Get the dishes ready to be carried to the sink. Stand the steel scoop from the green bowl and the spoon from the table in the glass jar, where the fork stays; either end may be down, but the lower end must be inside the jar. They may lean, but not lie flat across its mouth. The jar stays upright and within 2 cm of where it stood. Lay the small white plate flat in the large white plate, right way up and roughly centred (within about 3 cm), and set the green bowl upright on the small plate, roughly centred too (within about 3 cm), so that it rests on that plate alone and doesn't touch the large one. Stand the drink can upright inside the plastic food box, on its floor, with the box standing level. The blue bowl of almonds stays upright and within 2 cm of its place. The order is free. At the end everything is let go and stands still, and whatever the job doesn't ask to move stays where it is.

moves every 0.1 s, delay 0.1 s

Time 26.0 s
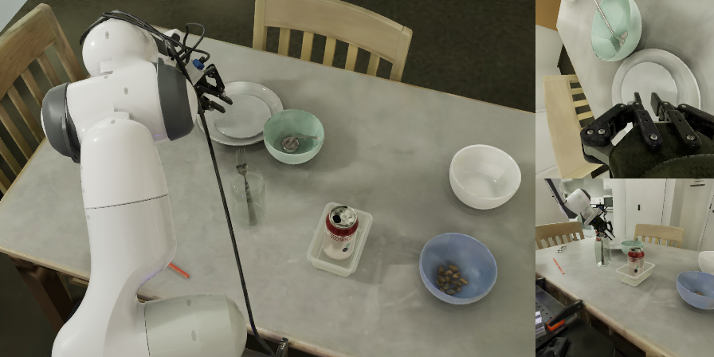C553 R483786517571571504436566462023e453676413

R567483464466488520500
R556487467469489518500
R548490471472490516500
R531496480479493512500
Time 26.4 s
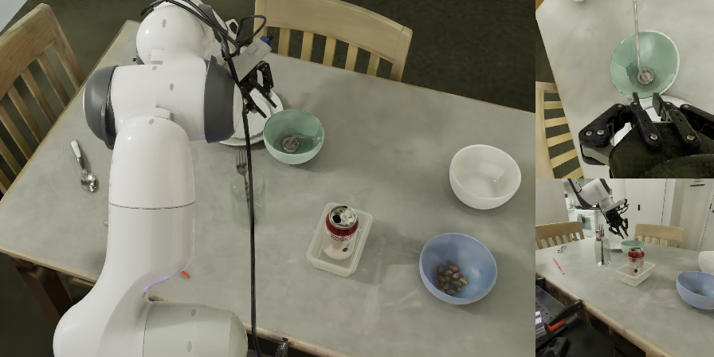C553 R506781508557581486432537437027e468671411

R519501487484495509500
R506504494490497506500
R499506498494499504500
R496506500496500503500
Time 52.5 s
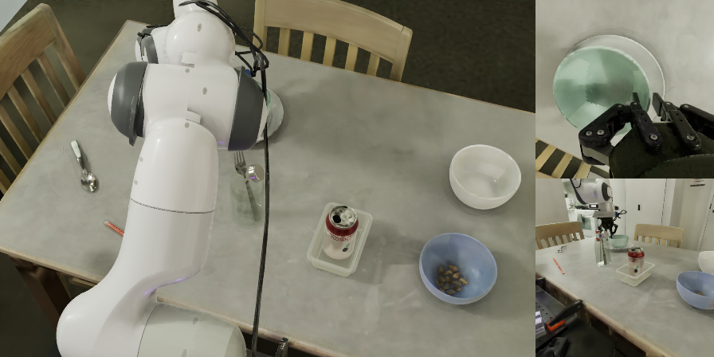C553 R472791519508600502402508479027e476672411

R502499499
R501498498
R500499498
R499499498
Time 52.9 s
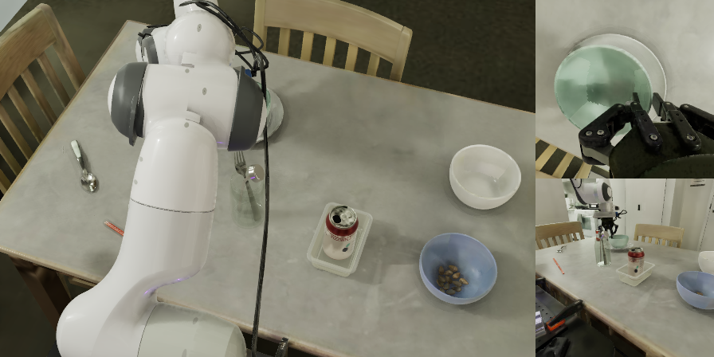C553 R472791520508600502402508480027e475672411

R499499498
R499499498
R499499497
R499499498
R498491497
R498484497
R493465494
R488448491
R468454477499499501500
R452467464499498501500
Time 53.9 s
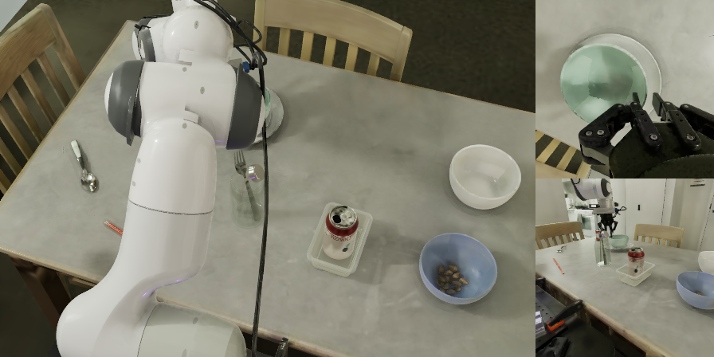C553 R470783520507600502402507480027e474669409

R439487451498496501507
R434502443498495500507
R435508443499494501514
R438510445500493501508
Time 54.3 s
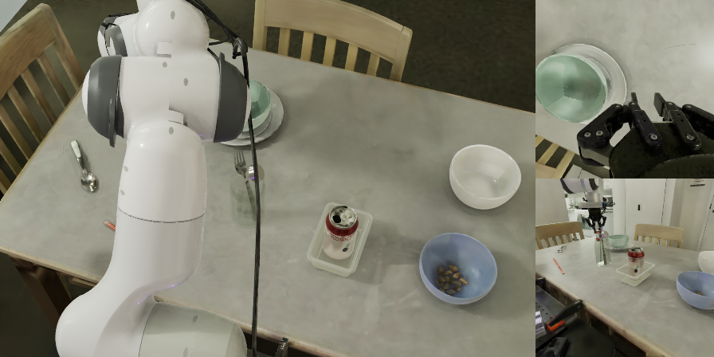C553 R452779510506600500403505477033e470661404

R441510447501492502512
R442509449501491502505
R442509450502491502509
R441510451502492502500
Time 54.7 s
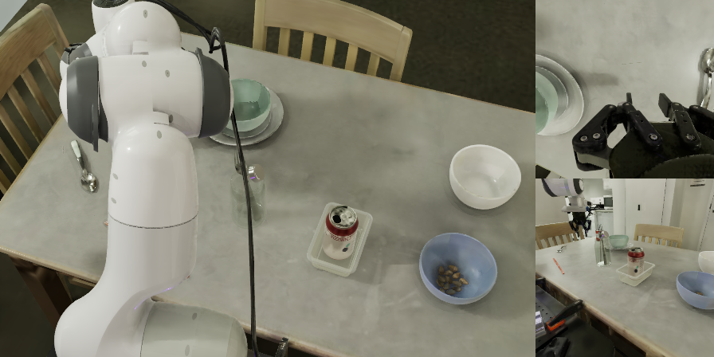C553 R431784496503600498405502469046e464657401

R441512452502493501500
R442513453502493501500
R449512458502494500500
R456511464503495500500
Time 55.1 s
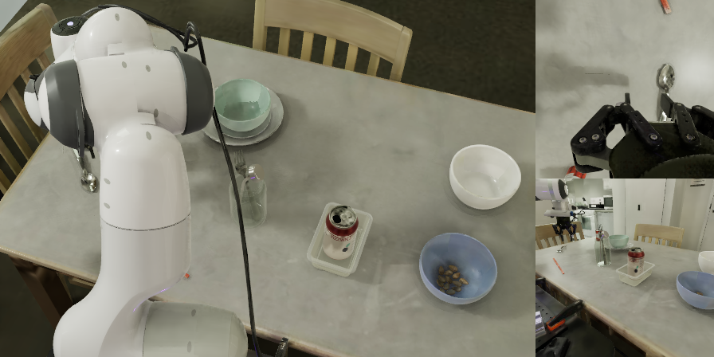C553 R412789483501600497407500463051e459655399

R470507475503497500500
R481504483503497500500
R492501491503498500500e494495493
R499499497503498500500e496495494
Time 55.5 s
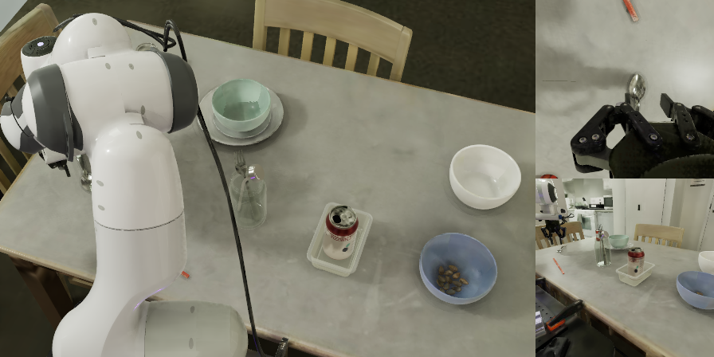C553 R401792474500600497408499460051e454655399

R502498499503499500500
R502497499503499500500
R501496499503499500500
R501496498
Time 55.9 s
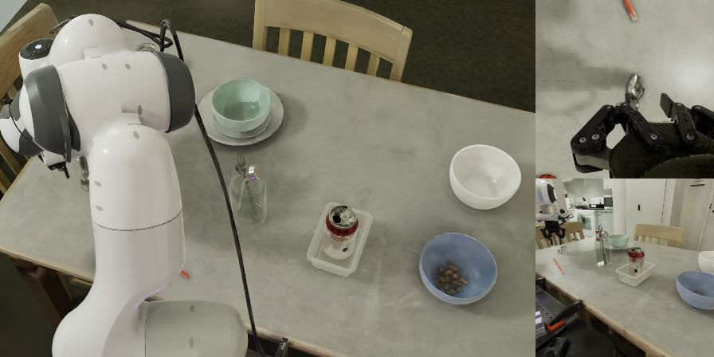C553 R400793474501600498408500460051e453655398

R501496497
R502496497
R502497498
R502498500
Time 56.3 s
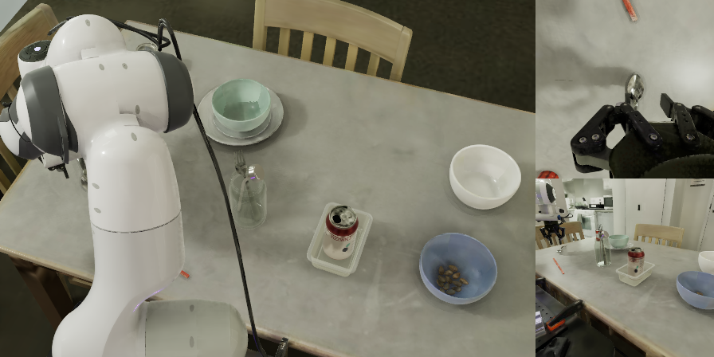C553 R400792474500600500409500459051e453654397

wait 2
R499502501
R499502501
R499502501
R499502501
R499502501
R499502501
R499502501
R500509502
R502517502
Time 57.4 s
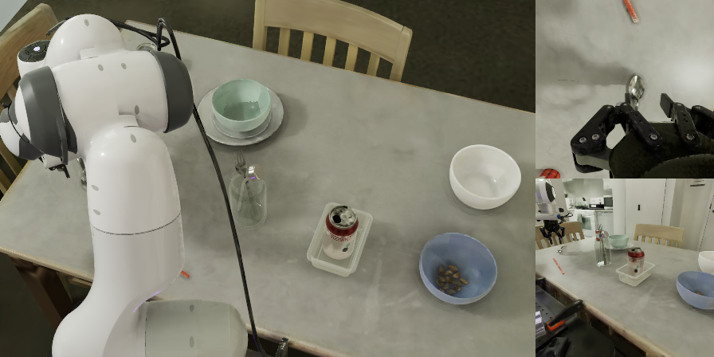C553 R401792474501600500409501459051e453654397

R503526503
R503532503
R501531503
R499527503
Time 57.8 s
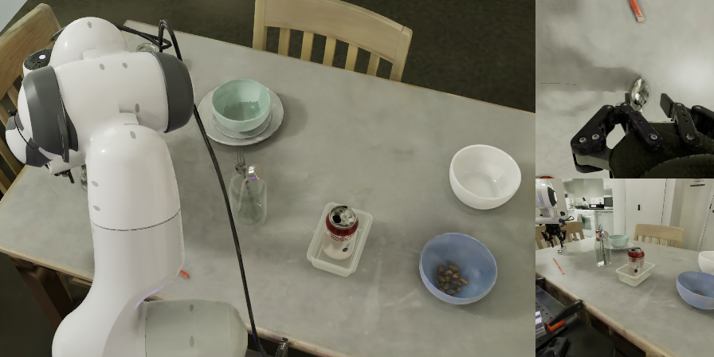C553 R403798473501600500409501458051e453656399

R497520504
R497514506
R496508507
R497505507
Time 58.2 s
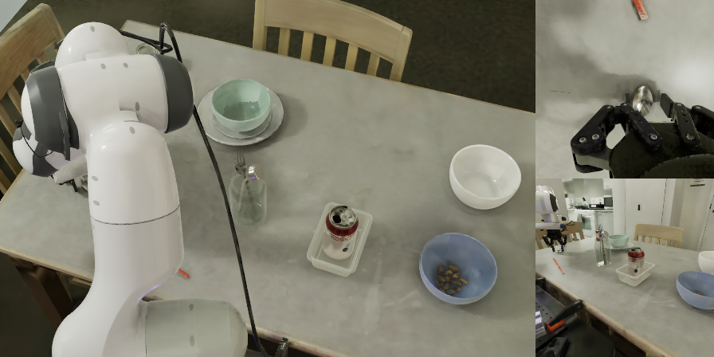C553 R403803473501600500409501458051e452659402

R497503506
R497502506
R498502505
R498503505
R498503504
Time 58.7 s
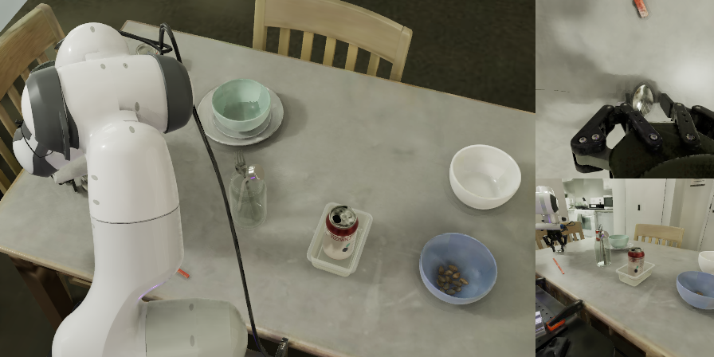C553 R403804473501600500409501459051e452660402

R498503503
R499502502
hold
hold
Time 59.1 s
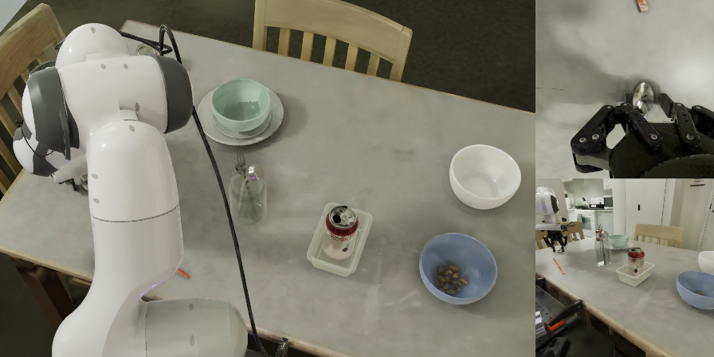C553 R402805474501600500409501459051e452661403

hold
R501498499
R501499499
R501499499
R501499499
R501499499
R501499499
R501498499500500500460
R501498499500500500460
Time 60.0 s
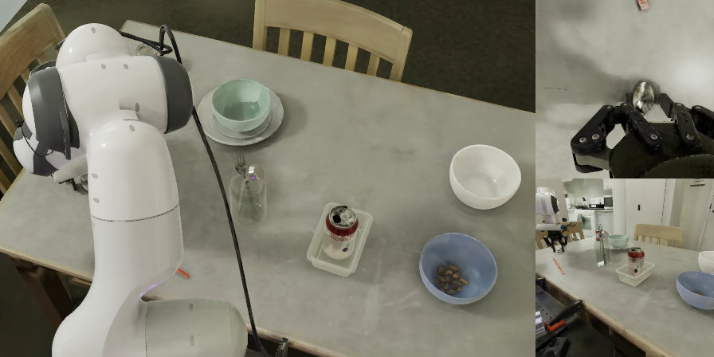C553 R402805475501600500409501459049e452661403

R501498499500500500460
R502499498499500500462
R502500498499500500469
R502500498499500500469
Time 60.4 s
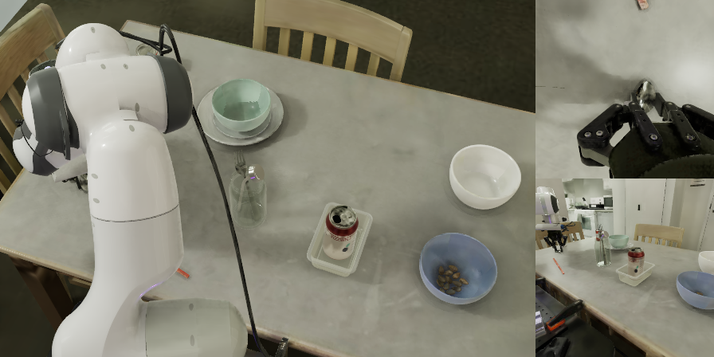C553 R402804475500600501409501459031e452661403

R502492498499500500469
R501485498
R502464497498498498490
R502444497497496496490
R505425496494491489490
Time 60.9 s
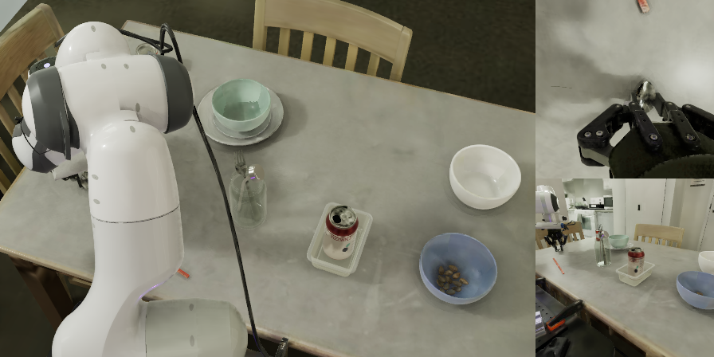C553 R403801475502600500409502459031e452659401

R508413495491486483490
R513411493488482479490
R516414493487479477490
R528426492486477475490
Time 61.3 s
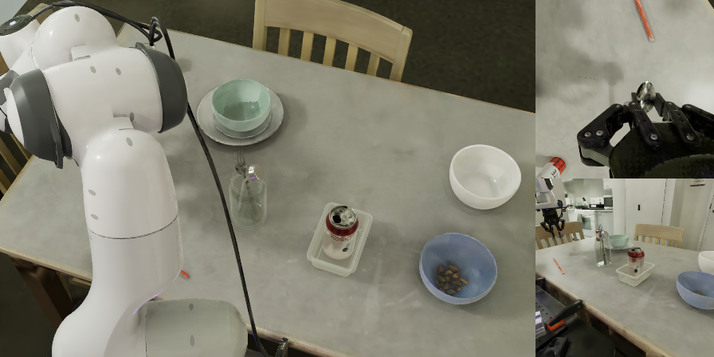C553 R407778473521597492416514447031e451651394

R538438492485477474490
R551451490484477474490
R559459489484477474490
R565466488484477475490
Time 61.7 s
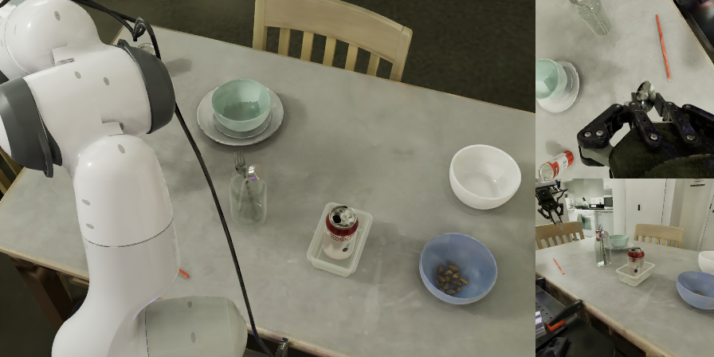C553 R420758470550586486436526428031e449648389

R569469486485478475490
R571471483485478476490
R573473480485478476490
R573473478485478476490
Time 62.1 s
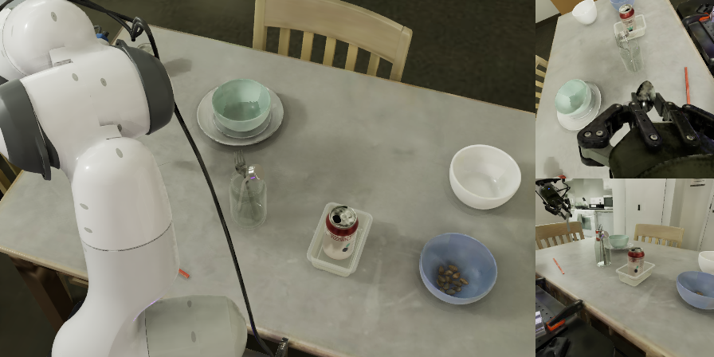C553 R442749467574567487460528413031e449647387

R574473477485477476490
R574473476485477476490
R574473475485477476490
R574473475485478476490
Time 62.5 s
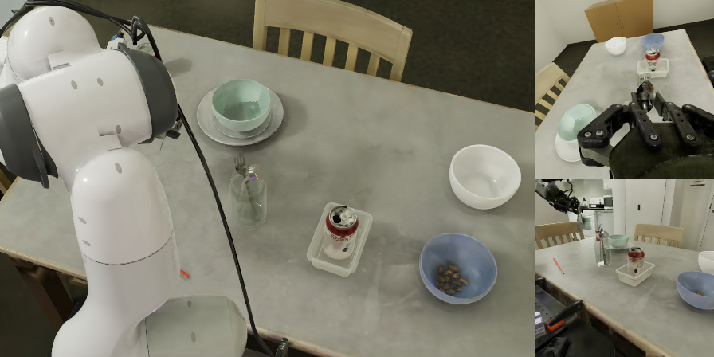C553 R464742463590543497486522404031e451643381

R574473475485478476490
R567476477486480479490
R558480479487482482490
R541487483489486488490
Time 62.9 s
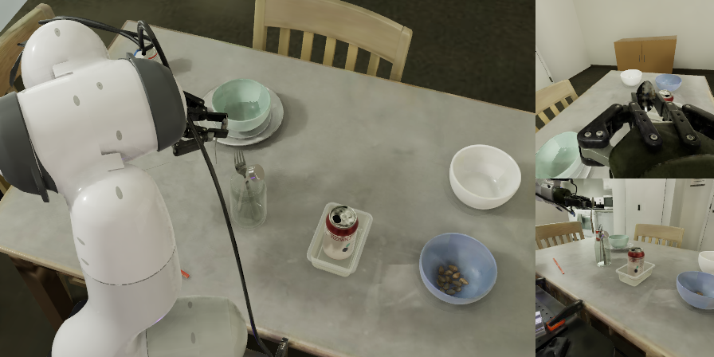C553 R487735457598518511509510401031e454638373

R527493488491489493490
R513497494494492498490
R504499498496495500490
R500501501497496502490
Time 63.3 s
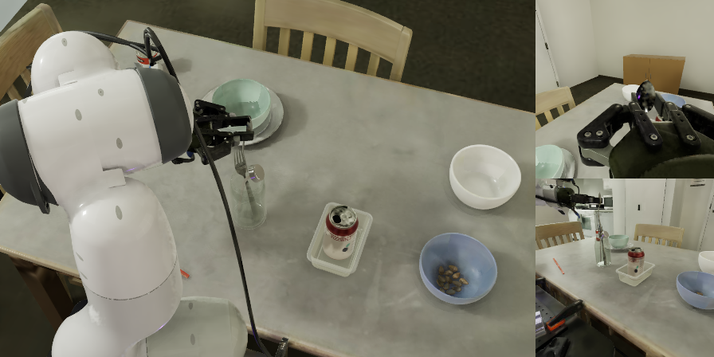C553 R496731453598508518518502402031e456636368

R498502502497497503490
R498503502497497503490
R498503502497497503490
R499502501498498502490
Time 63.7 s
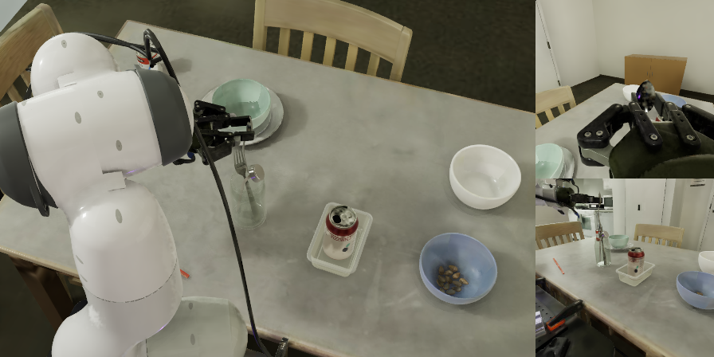C553 R496732453598509519519501402031e456635367

hold
hold
hold
hold
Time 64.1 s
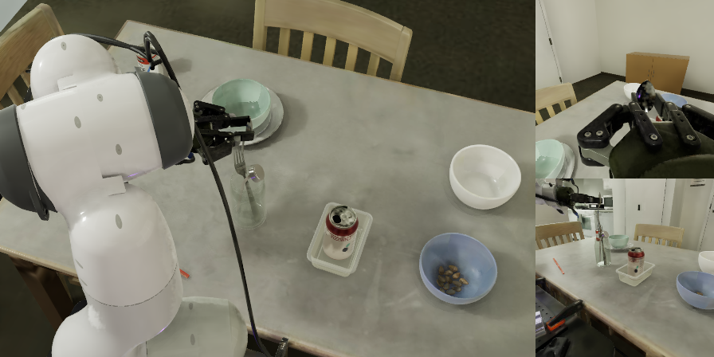C553 R496732453597510521521500402031e457635365

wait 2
R498506499
R497511497
R496521496
R496530496
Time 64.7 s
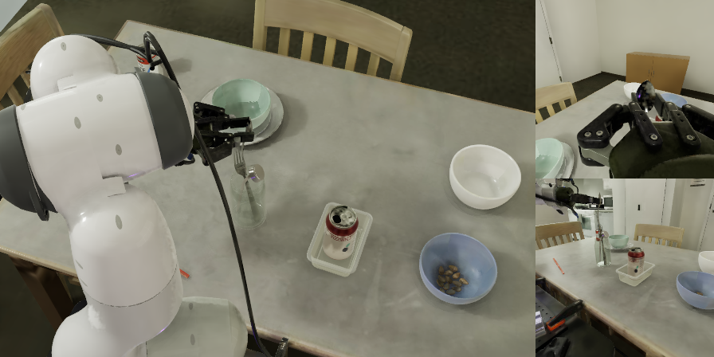C553 R496732453597511521521499402031e457635366

R496538497
R496542498
R495544499
R495545500
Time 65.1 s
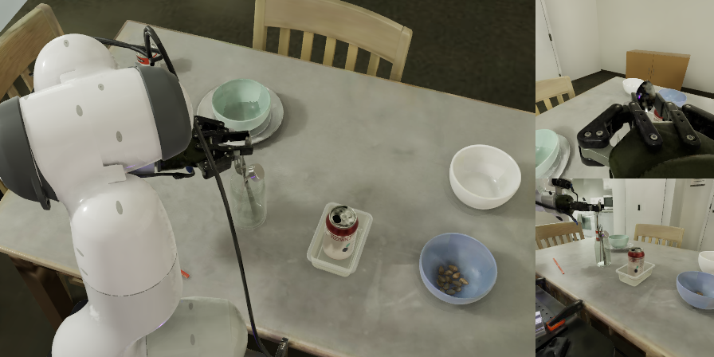C553 R495741451597511521521499402031e456637371

R494545502
R494544503
R493544503
R493544503
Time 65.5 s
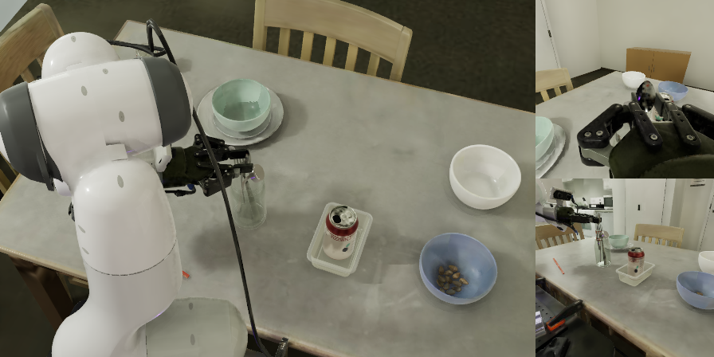C553 R495752450597512521522498402031e455641380

R494539503
R494533503502501498490
R496522503502501498490
R497512504502501497490
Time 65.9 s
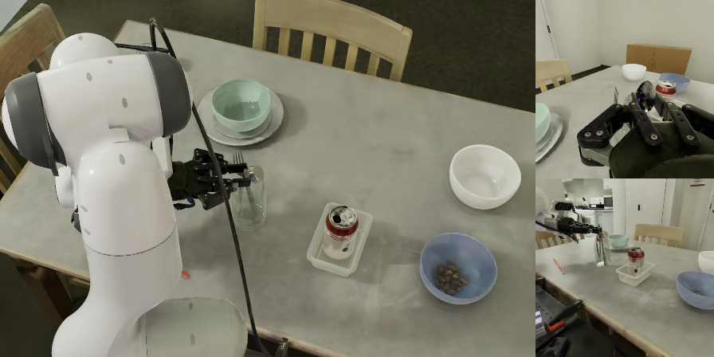C553 R494762449597513521522498402031e454646387

R498506504503501497490
R498502504503501497490
R498501503503502497514
R499501502503502497509
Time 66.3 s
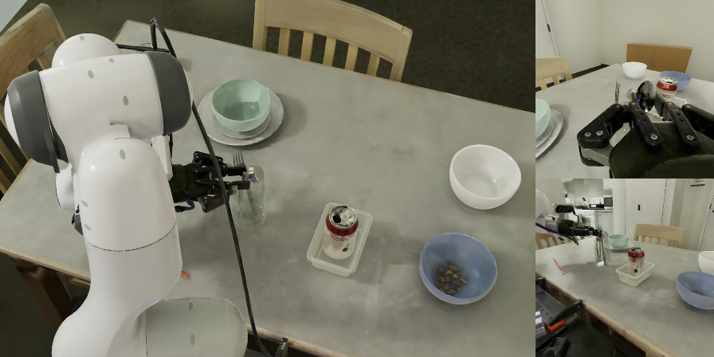C553 R493764450597513521522498402031e453647389

R499501501502501497509
R499502500
R500502499
hold
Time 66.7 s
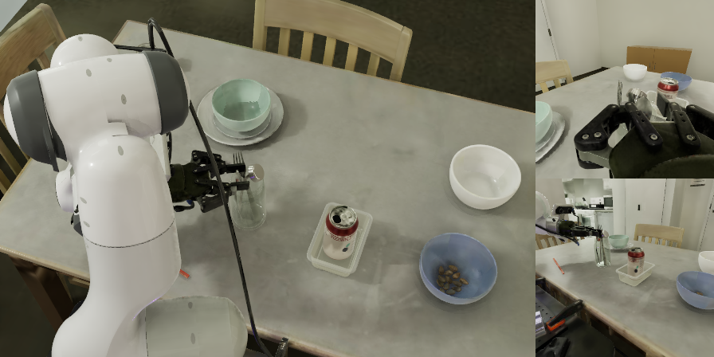C553 R493764450597511521522500402040e452649391

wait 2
R500498499
R500499498
R500499498
R500499498
R500499498
R500499498
R500499499
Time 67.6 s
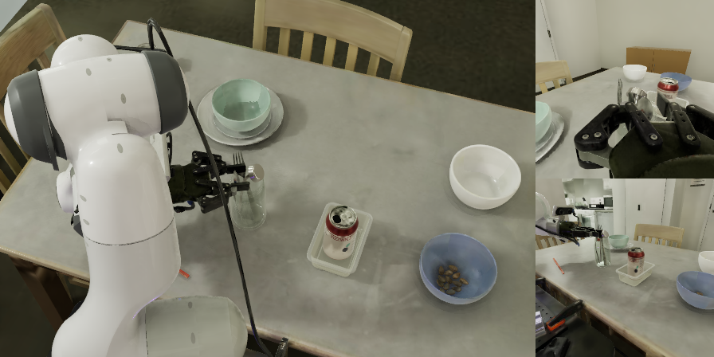C553 R493765450597510521521500402040e452650392

hold
hold
hold
R494496498
R488494497
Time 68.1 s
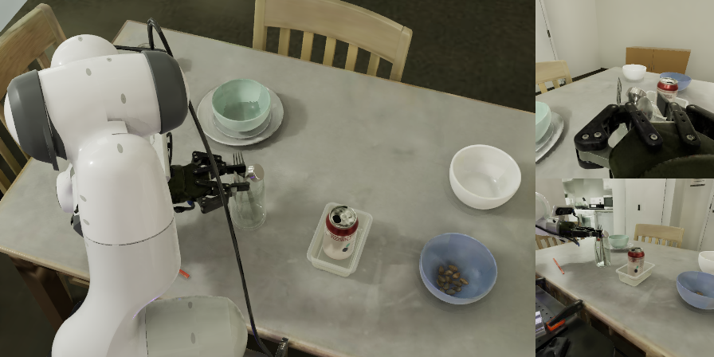C553 R493765450597510521521500402040e452649392

R473486494
R460478492
R461471494500499499519
R468467496499499499519
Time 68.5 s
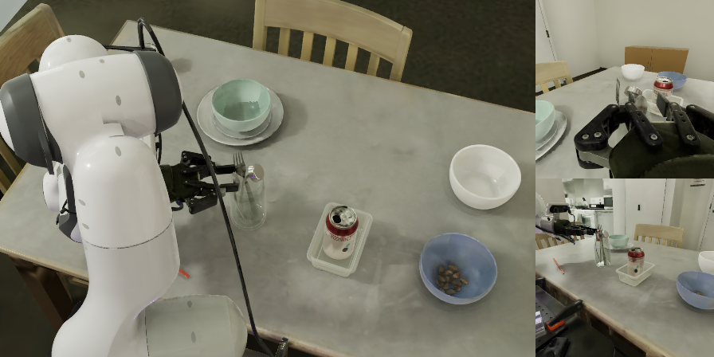C553 R486762448597511520520501402042e450648389

R480471499499500500532
R489477500499500500523
R494484500499500500526
R495489499499500499518
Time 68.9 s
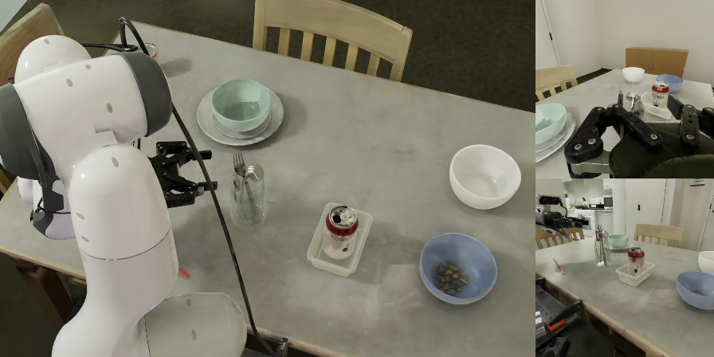C553 R479754447597511520520501402074e448645384

R493493497498500499510
R490494497
R491496498
R494496500
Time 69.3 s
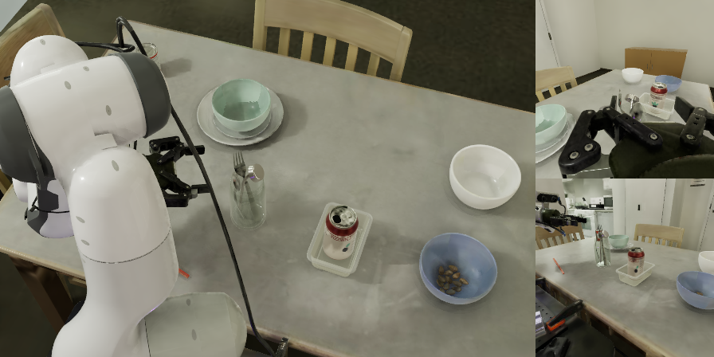C553 R477753446597511520520501402088e448644382

R496496501
R498497502
R498497502
R498497502
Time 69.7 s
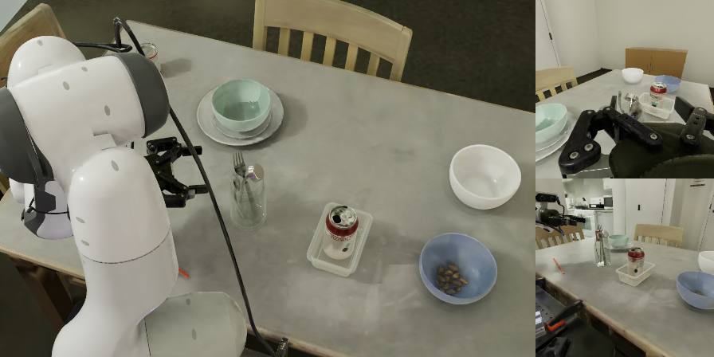C553 R477753446597511520520501402088e448644382

R498497502
R499498502
hold
hold
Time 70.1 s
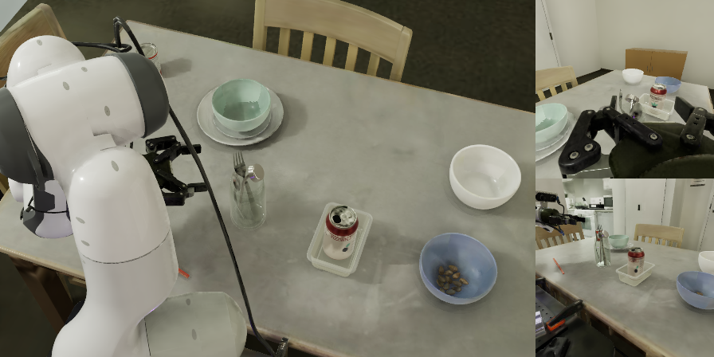C553 R476752447597511520520500402088e448644382

hold
hold
hold
hold
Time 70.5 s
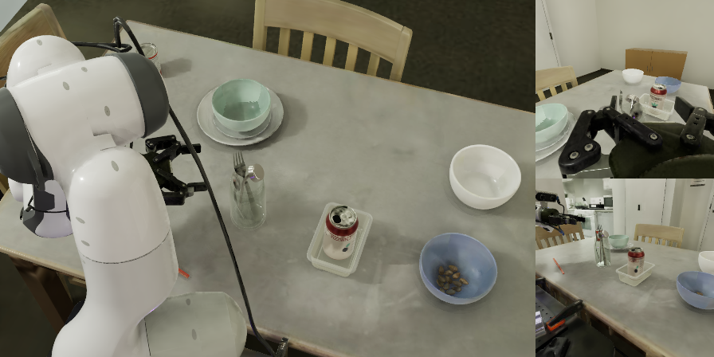C553 R476752447597511520520500402088e448644382

hold
hold
hold
hold
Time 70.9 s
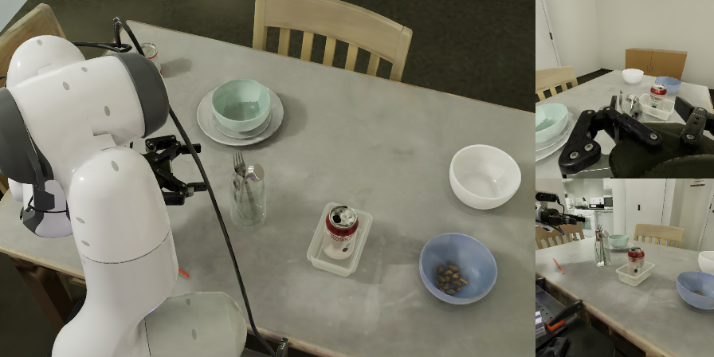C553 R476752447597511520520500402088e448644382

hold
hold
hold
hold
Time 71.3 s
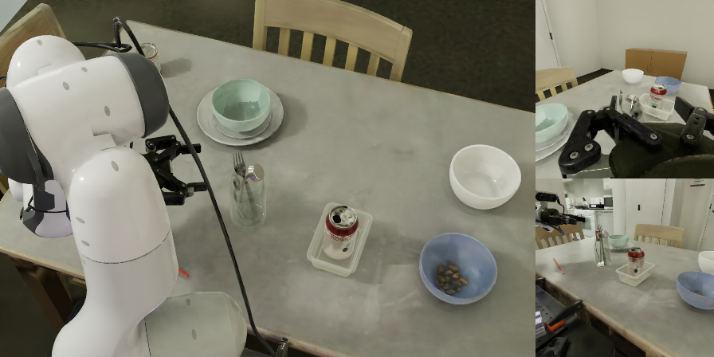C553 R476752447597511520520500402088e448644382

done
